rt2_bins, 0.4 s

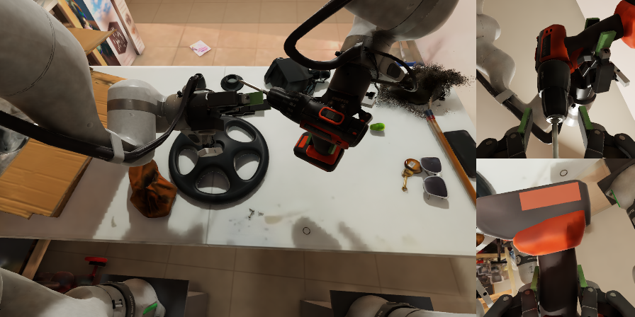R 360 -146 251, -71 33 -62, -57 -78 24, 47. L 413 -13 328, -9 -95 30, 48 -31 -82, 60. Camera 73 3 699, 48 7 -88, 6 -100 -4

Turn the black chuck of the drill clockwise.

0 128 128 128 128 128 128 237 127 118 131 128 128 128 86
